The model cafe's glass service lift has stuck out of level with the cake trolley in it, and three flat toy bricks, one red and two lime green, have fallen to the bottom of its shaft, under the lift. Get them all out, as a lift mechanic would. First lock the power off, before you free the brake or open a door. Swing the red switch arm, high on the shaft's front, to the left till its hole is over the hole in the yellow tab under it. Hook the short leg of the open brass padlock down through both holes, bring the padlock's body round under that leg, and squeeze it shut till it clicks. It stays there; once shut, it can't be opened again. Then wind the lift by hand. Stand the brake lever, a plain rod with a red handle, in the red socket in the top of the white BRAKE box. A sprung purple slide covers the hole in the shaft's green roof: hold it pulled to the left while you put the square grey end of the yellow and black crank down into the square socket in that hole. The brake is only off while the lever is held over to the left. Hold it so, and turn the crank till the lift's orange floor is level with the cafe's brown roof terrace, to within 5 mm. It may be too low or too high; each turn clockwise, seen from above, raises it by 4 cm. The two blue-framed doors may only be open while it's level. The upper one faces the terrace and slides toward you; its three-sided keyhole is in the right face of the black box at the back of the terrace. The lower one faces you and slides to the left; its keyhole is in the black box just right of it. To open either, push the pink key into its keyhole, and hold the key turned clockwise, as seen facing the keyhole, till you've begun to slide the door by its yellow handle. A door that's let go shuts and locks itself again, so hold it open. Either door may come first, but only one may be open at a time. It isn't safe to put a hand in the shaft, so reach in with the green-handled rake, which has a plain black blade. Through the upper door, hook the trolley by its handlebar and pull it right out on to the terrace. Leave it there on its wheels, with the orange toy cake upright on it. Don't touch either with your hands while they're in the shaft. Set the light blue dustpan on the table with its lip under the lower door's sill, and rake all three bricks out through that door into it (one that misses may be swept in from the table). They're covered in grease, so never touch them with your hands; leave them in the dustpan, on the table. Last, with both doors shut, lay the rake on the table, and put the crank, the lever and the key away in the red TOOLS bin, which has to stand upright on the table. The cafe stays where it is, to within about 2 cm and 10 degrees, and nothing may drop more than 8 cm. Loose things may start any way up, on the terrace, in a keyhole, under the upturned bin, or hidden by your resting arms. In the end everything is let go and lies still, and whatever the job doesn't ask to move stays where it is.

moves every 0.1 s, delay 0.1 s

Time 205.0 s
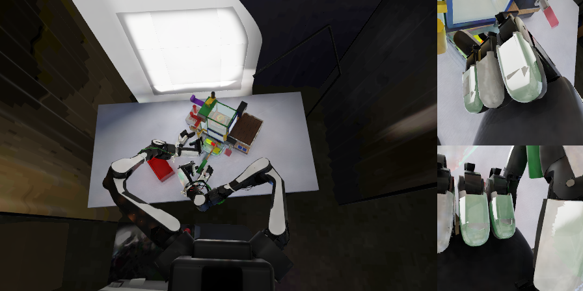C570 R475777320532591526586483452018 L473776365531548582584527453029

R491496496501496501490 L496495489499501500505
R492496496501496501490 L496495489
R492496496501496501490 L496495490
R492496496500497501490 L496496491
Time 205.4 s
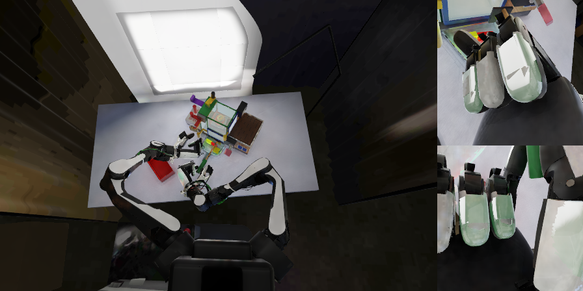C570 R475777320532591527586483452018 L472775363531548582584527452029

R492497496500497501490 L498497493
R491496496501496502490 L498499495
R491495497501496502490 L499499496
R491496496501496502490 L499499496
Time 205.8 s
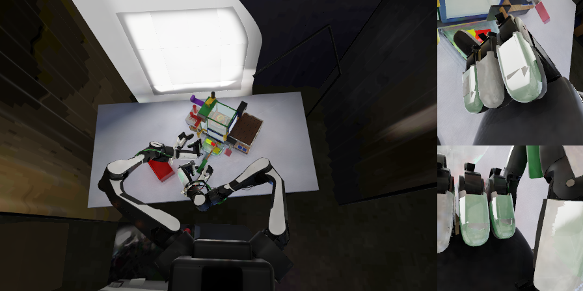C570 R475777320533591526586483452018 L472774362531548582584527453029

R491496496501496501490 L499499497
R491496496501496501490 L499499497
R492497496500496501490 L499499497
R492497496500496502490 L499499496
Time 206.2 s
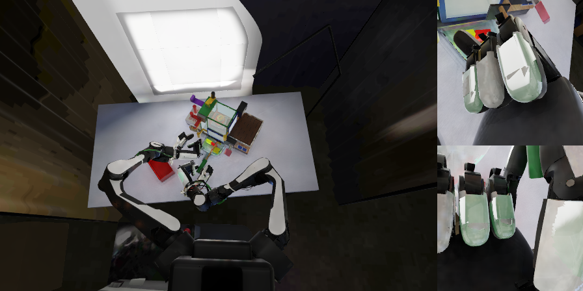C570 R475777320533591527586483452018 L472774361531548582584527452029

R491496496501496502490 L499499496
R491495496501496502490 L499499497
R492496496501496501490 L499499498
R492496496501496501490 L499499498
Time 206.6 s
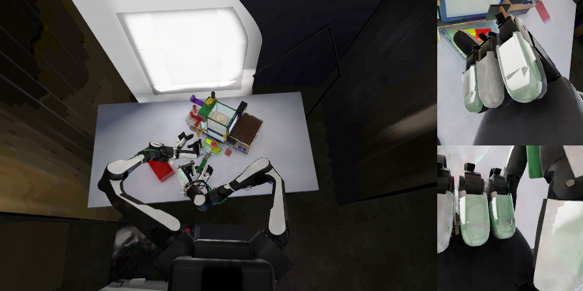C570 R475777320532591527586483452018 L472774361531548582584527453029

R492496496501496501490 L499499498
R492497496500497501490 L499499498
R492497496500497501490 L499499498
R491496496501496502490
R491495496501496502490
R491496496501496502490
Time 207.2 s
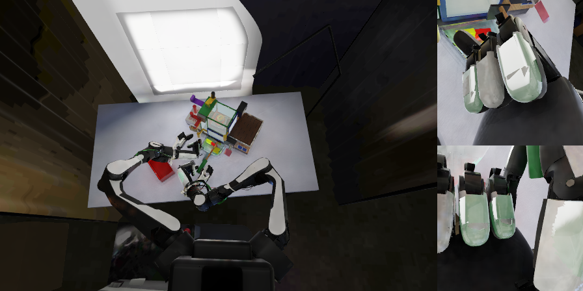C570 R475777320532591527586483452018 L471774361531548582584527452029

R492496496501496501490
R492496496501496501490
R492496496500496501490
R494497484500494501490
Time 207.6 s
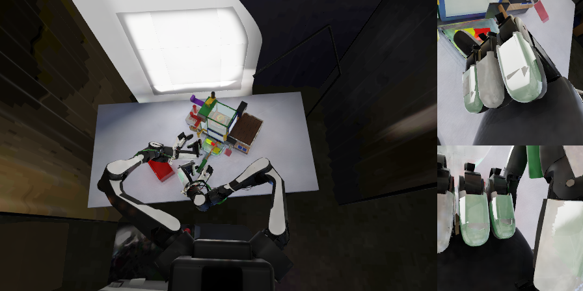C570 R475777320532591527586483452018 L471774361531549582584527452029

R495496473500492501490
R498496462498489501490
R501497455496488501490
R502496455497487501490
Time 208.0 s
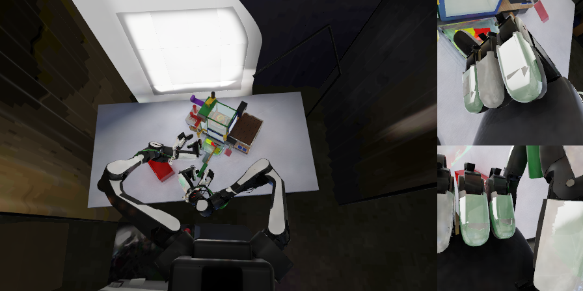C570 R476776312531591528589483457018 L471774361531549582584527452029

R505495456497487501490
R508495456496487501490
R509494456496487501490
R506495468497490501490
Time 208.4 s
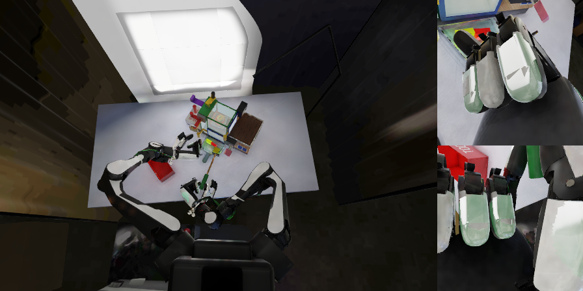C570 R479774298528592529593481470018 L471774361531549582584527452029

R508494469496489501490
R511491466497486501490
R513489463497484502490
R514493464496481501490
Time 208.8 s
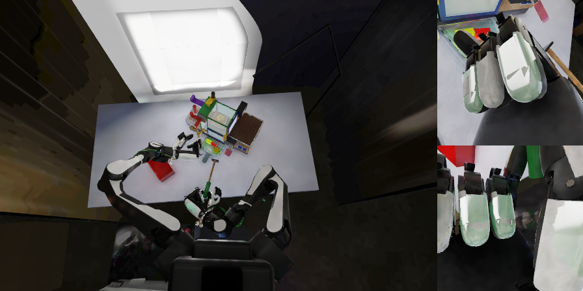C570 R484772288525592530596480482018 L471774361531549582584527452030

R515495468497478500490
R511500478500478499490
R509506487502479498490
R507511494504479497490
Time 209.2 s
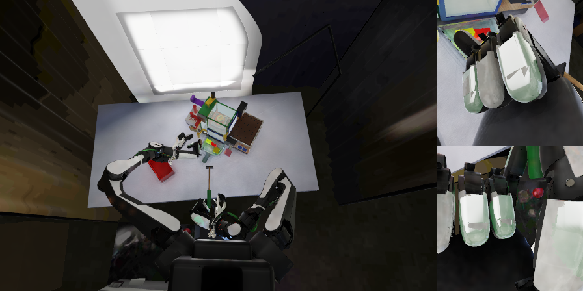C570 R487771278517592535597478509018 L471774361531549582584527452030

R507513499506480497490
R508513500506480496490
R509513500507480495490
R511512500507481495490
